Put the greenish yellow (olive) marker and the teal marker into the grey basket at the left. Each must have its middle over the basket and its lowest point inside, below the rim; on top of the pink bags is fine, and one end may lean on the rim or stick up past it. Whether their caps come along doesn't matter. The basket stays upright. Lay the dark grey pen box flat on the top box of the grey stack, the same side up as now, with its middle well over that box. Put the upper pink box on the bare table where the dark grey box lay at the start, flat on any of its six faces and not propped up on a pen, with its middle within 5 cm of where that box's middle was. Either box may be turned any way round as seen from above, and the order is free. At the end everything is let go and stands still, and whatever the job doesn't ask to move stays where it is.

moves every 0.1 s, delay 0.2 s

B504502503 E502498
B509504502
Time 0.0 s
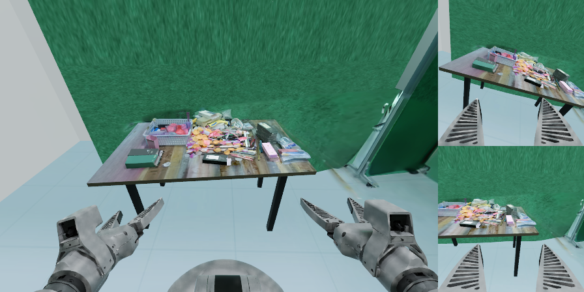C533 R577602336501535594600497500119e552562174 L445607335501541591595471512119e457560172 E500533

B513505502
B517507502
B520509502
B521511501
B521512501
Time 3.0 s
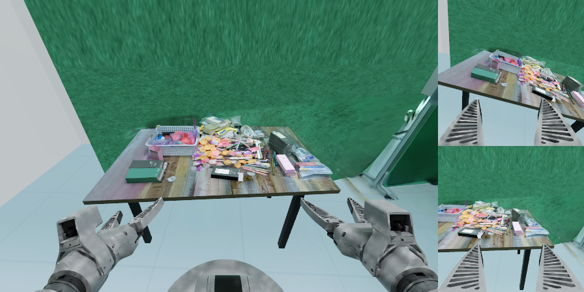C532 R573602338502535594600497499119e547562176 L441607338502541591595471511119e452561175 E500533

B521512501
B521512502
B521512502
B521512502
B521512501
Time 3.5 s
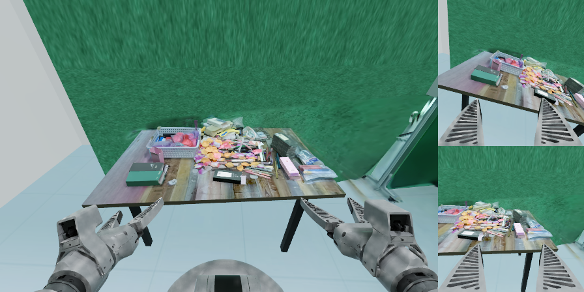C533 R575601338502535594600497499119e549561176 L444606338502541591595471511119e455560175 E500533

B521513501
B521513502
B521513502
B521512502
B521512502
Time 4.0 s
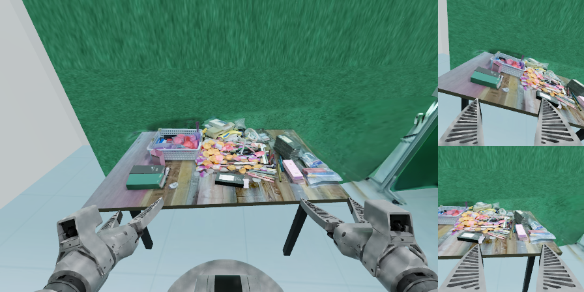C533 R576605335502535594600497499119e550565173 L444610335502541591595471511119e455563172 E500533

B521512501
B521512501
B521512502
B521512502
B521513502
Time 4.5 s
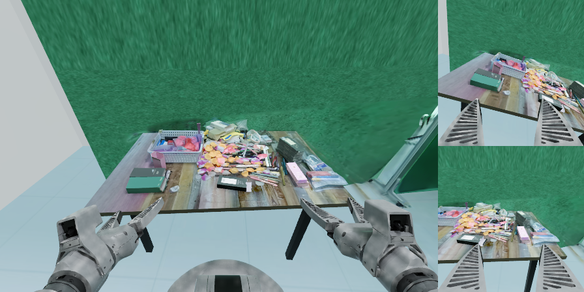C532 R575602337502535594600497499119e550562174 L443607335502541591595471511119e455561173 E500533

B521513502
B521513502
B521512502
B521512501
B521512501
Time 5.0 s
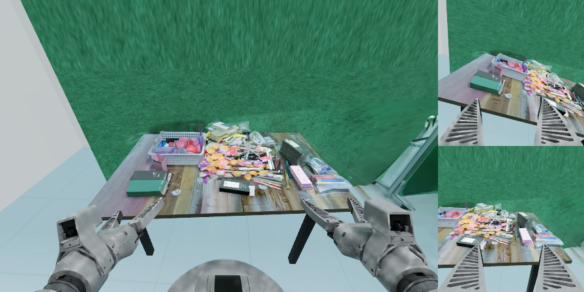C533 R574602337501535594600497500119e549562174 L443607335501541591595471512119e455560173 E500533

B521512502
B521512502
B521512502
B521513502
B521513502
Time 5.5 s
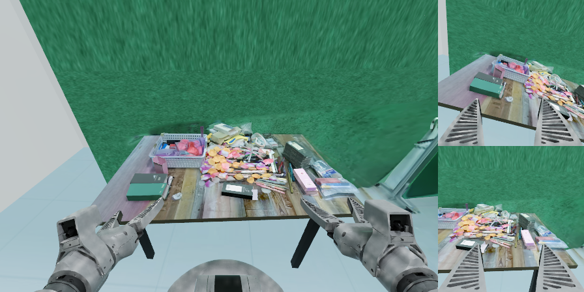C533 R575601337501535594600497500119e550561174 L443606335501541591595471512119e455559173 E500533

B521513501
B521512501
B521512502
B521512502
B521512502
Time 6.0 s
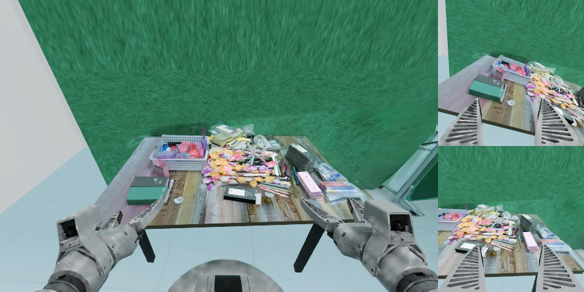C533 R575602338502535594600497499119e549562176 L443607338502541591595471511119e454561175 E500533

B521512502
B521512501
B521512502
B521513502
B521513502
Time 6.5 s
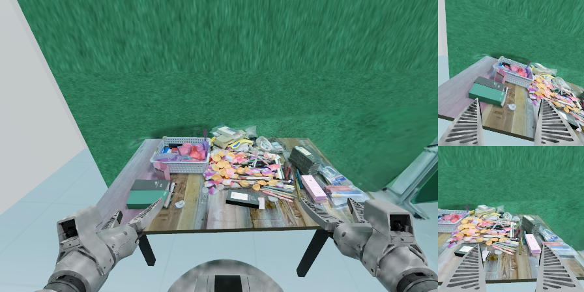C533 R574603336502535594600497498119e548563174 L443608336502541591595471511119e453562173 E500533

B521513502
B521512501
B521512501
B521512502
B521512502
